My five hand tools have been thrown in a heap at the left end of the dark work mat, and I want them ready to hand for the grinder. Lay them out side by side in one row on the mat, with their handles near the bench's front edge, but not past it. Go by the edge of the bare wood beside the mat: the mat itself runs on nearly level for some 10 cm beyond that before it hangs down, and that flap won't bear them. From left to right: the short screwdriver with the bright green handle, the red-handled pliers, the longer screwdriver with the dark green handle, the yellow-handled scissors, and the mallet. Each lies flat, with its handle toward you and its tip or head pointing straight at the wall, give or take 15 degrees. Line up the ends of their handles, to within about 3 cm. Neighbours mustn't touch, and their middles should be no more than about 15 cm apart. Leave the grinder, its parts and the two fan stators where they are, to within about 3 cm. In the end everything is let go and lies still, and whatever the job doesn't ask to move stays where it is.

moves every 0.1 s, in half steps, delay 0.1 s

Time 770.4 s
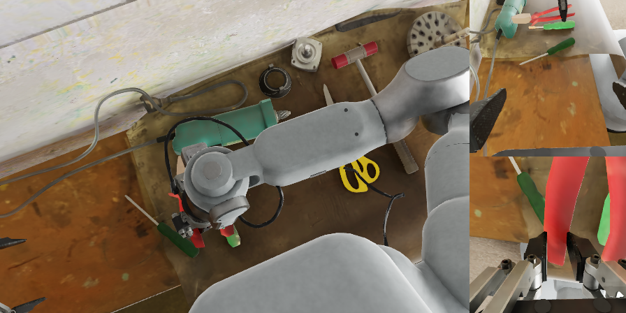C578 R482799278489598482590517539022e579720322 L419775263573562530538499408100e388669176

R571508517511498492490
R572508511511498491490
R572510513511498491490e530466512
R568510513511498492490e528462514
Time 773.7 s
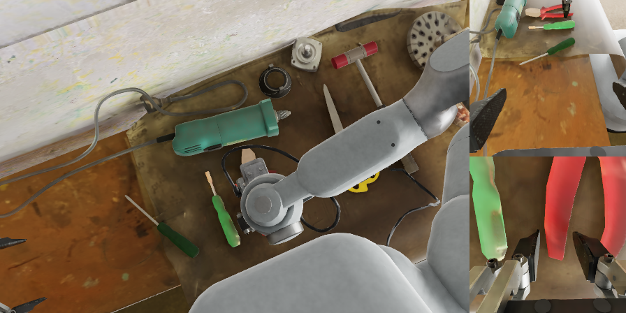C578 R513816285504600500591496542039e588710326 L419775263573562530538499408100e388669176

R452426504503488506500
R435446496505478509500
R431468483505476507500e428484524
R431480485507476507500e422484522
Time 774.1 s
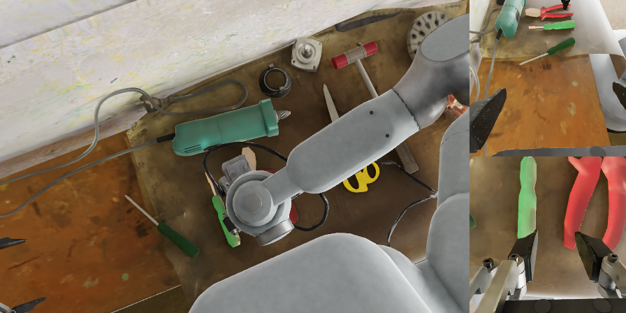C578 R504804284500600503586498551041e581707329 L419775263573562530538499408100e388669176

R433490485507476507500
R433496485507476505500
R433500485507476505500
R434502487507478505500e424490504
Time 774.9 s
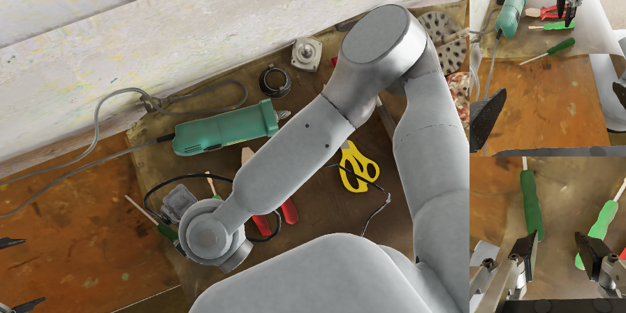C578 R480802277491599509568500573041e555705331 L419775263573562530538499408100e388669176

R475504497504492501500
R486510500502496500500
R486516502502496500500
R488516502502494500500
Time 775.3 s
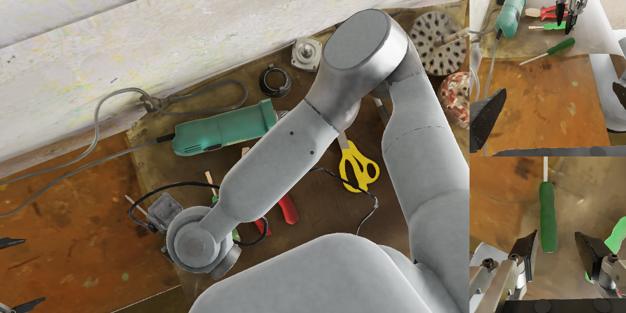C578 R475804276489599510563499577041e550706330 L419775263573562530538499408100e388669176

R494514499
R494512499500498500500
R494512499500498500500
R494512499502496500500
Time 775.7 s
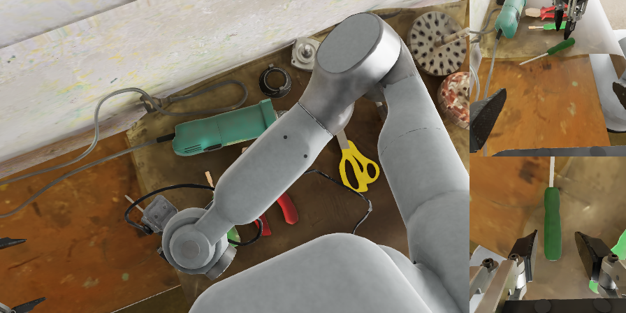C578 R473806276488599511561499579041e548706329 L419775263573562530538499408100e388669176

R496510499
R497510496
R500506500
hold
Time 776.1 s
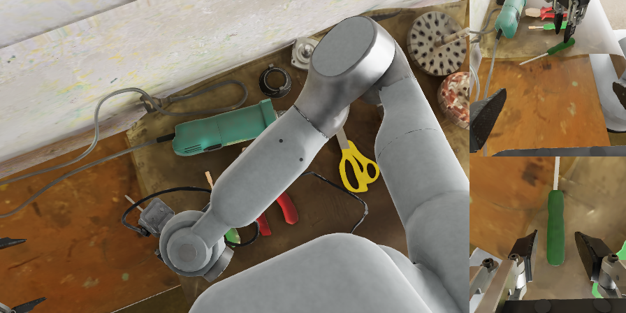C578 R471807276488599512560498580041e546707329 L419775263573562530538499408100e388669176

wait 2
R500516502
R499530504
R501532504
R500526502e513528488
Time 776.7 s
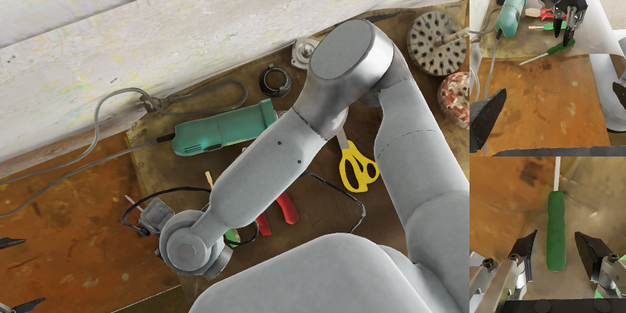C578 R471811277488599511560498580041e546709328 L419775263573562530538499408100e388669176

R498522502e515530488
R498520500
R496516503
R496512503
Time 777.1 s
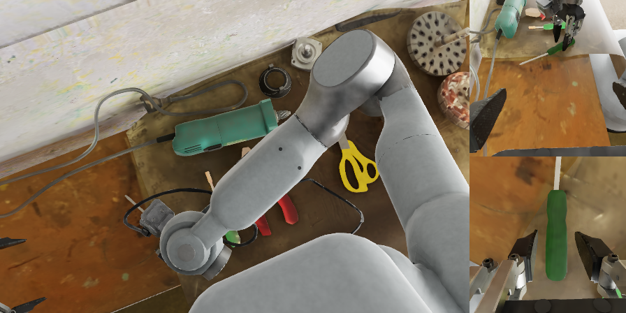C578 R471815277488599512560498580041e548713326 L419775263573562530538499408100e388669176

R498512500e513518492
R500510500e515522490
R502506500500500500460
R500502502500500502460
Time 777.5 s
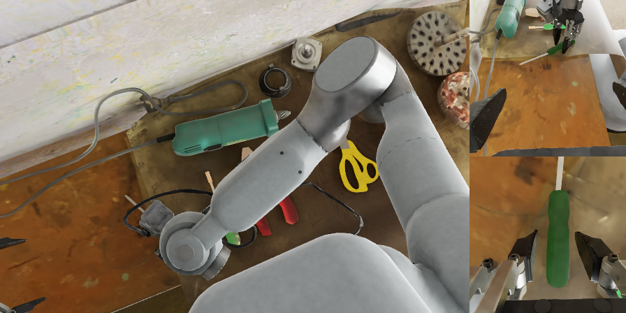C578 R470818277488599512560498580035e549716325 L419775263573562530538499408100e388669176

R500500502500500500472
R502500500500500500478
R500500500500500500478
R500500500500502500478
R500486500
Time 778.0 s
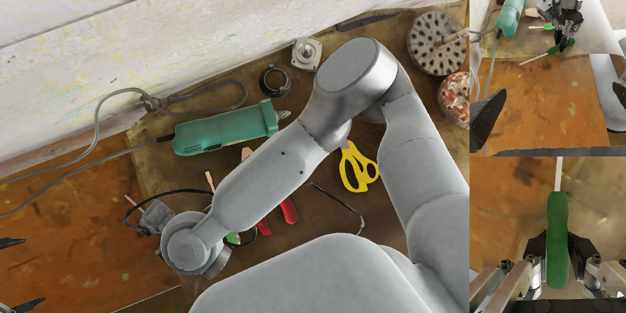C578 R470818277488599512560498580023e550716325 L419775263573562530538499408100e388669176

R500472500
R496446501
R494430503
R492418501
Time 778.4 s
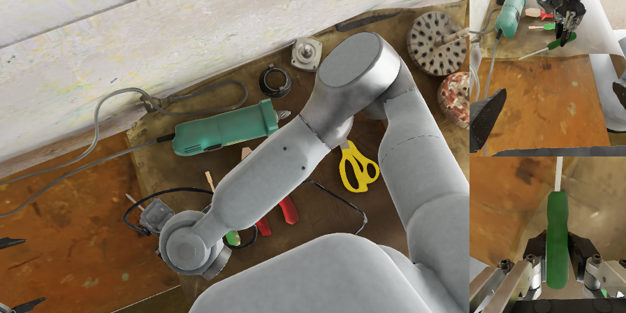C578 R471811277489599512560497580023e550714326 L419775263573562530538499408100e388669176

R494412503e504470518
R492444503
R492478501
hold
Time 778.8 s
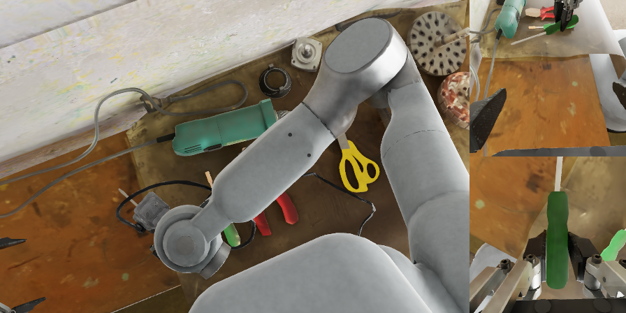C578 R471799277488599512560498580023e551709328 L419775263573562530538499408100e388669176

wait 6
R519478508500510500490
R538456515500520500490
R551464520498524500490
R557482521498524500490e541460523
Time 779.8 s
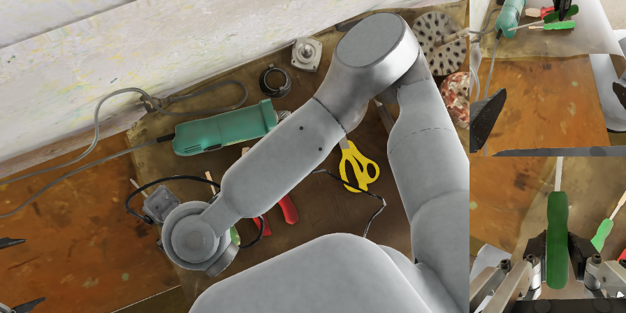C578 R476793280490599513568497573023e555707330 L419775263573562530538499408100e388669176

R565496522500524500490e539454523
R566496526502522500490
R569500521500524500490
R567500521500524500490e554470509
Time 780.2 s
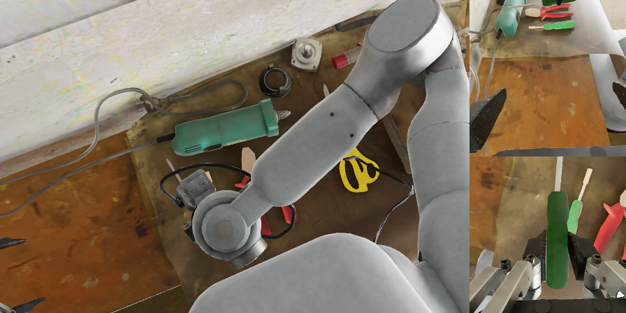C578 R488792285492599515580498559023e565701333 L419775263573562530538499408100e388669176

R571504517498524498490e550462510
R568500523500522498490
R568500523500518498490
R565500522500514500490
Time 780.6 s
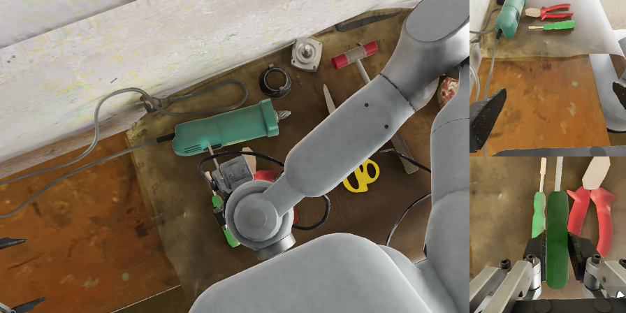C578 R502792290495599515589498545023e577695334 L419775263573562530538499408100e388669176

R568502523500508500490e570458495
R567502521e572452493
R568500525
R568500523
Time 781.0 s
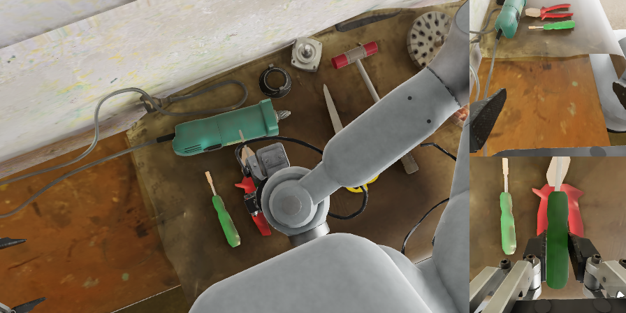C578 R515792295495599515592498540023e592689332 L419775263573562530538499408100e388669176

R567504521
R567508521
R565520520
R563530520
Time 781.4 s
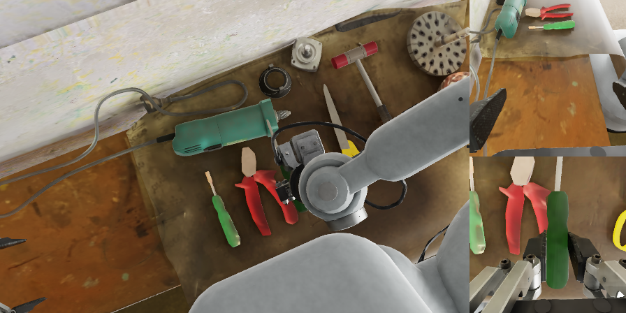C578 R528793300495599516591498541023e608683326 L419775263573562530538499408100e388669176

R552546515
R542558515e531516474
R531564506e514528484
R520558501
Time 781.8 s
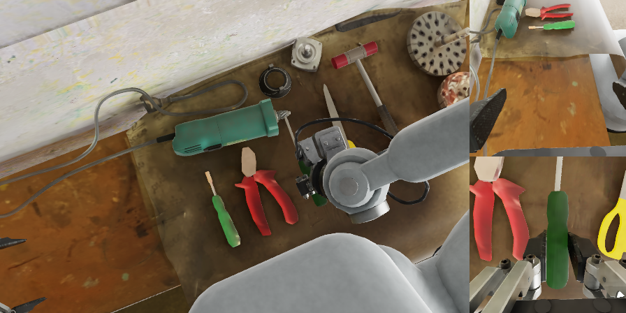C578 R537802303495599516591498541023e617683320 L419775263573562530538499408100e388669176

R508546501
R506528499
R506524497
R504526497
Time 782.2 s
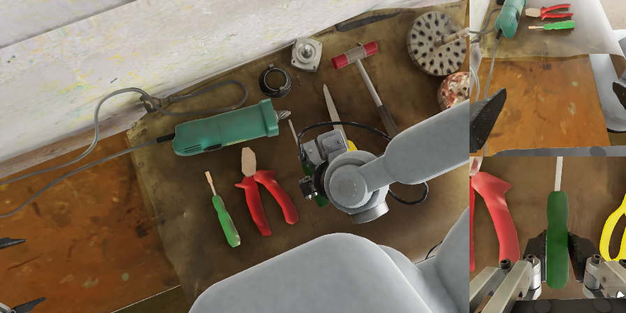C578 R538809304495599516592498540023e616686320 L419775263573562530538499408100e388669176

R503526496
R504522497
R503518496
R504518497
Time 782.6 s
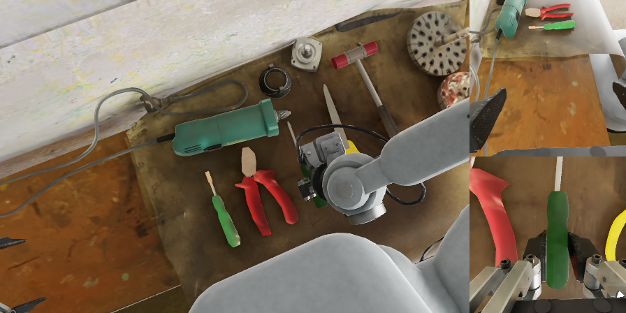C578 R538813304495599516592498540023e614688321 L419775263573562530538499408100e388669176

R503516496
R504516497e501512496
R503516496e503512496
R502510498
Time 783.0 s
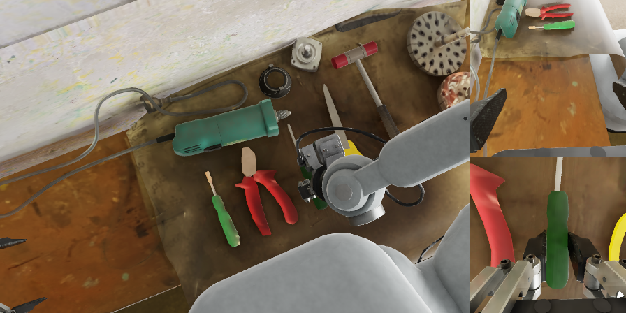C578 R538816304495599515591498540023e614690321 L419775263573562530538499408100e388669176

R502504500
hold
hold
hold
R500502500500498500521
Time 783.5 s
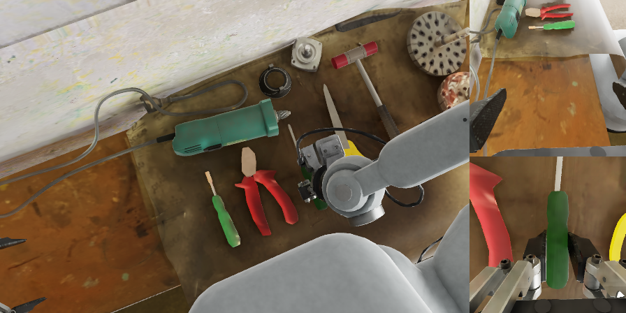C578 R539816304496599515592498540023e614691320 L419775263573562530538499408100e388669176

R500500500500498500521
R502466500500500500517
R502432502500500500505
R500406514500500502540
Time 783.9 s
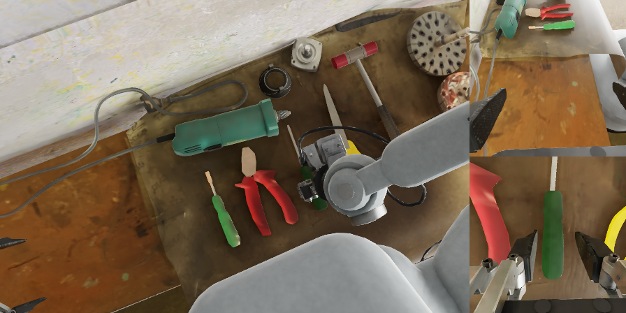C578 R540812304496599515591497541042e616688319 L419775263573562530538499408100e388669176

R501394524500500502540
R503392538500500502540e567454445
R503394542503498504528e566462437
R509396549504500503516
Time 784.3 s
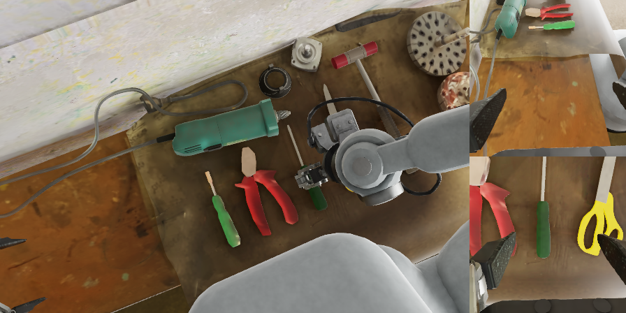C578 R542792309497599514591497541089e628678311 L419775263573562530538499408100e388669176

R510398547502500502507
R509398553
R509398555
R512398557
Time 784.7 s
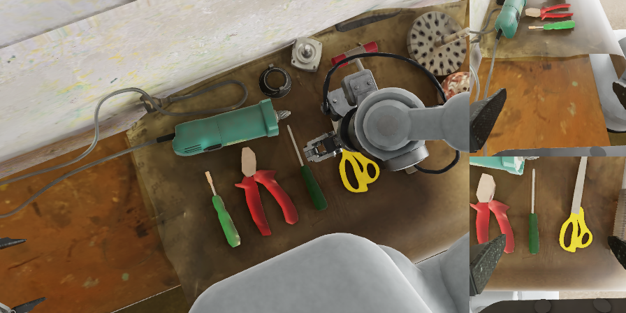C578 R545772317497599513591498541100e637672300 L419775263573562530538499408100e388669176

R512398557
R514398559
R516398558
R507438541
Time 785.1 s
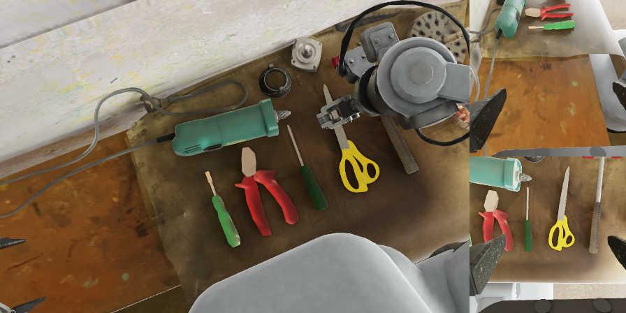C578 R549753326496599513591498541100e642670292 L419775263573562530538499408100e388669176

R499478522
hold
hold
hold
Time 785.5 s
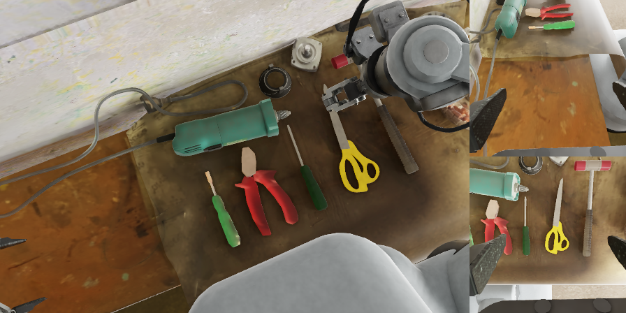C578 R549748330496599515591498541100e642670291 L419775263573562530538499408100e388669176

hold
hold
hold
hold
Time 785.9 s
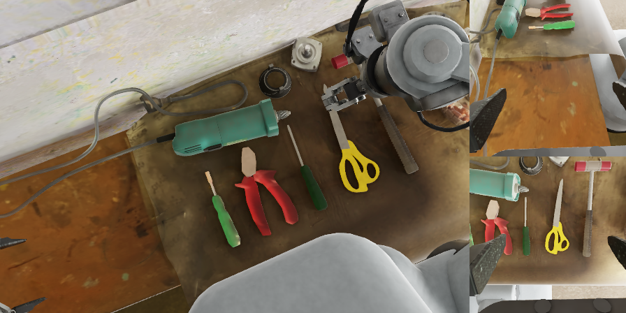C578 R549747330496599515591498541100e642670291 L419775263573562530538499408100e388669176

hold
hold
hold
hold
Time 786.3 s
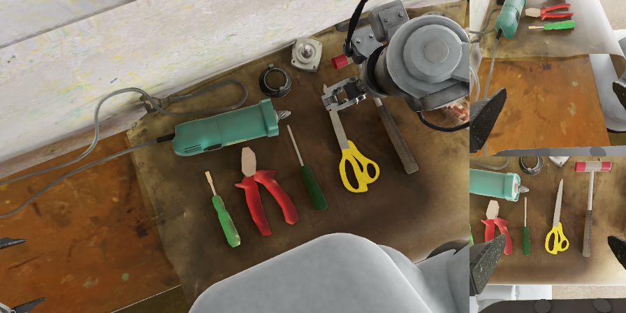C578 R549747330496599515591498541100e642670291 L419775263573562530538499408100e388669176

hold
hold
hold
hold
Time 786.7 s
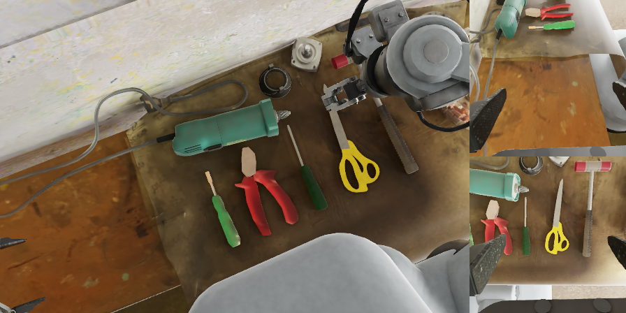C578 R549747330496599515591498541100e642670291 L419775263573562530538499408100e388669176

done
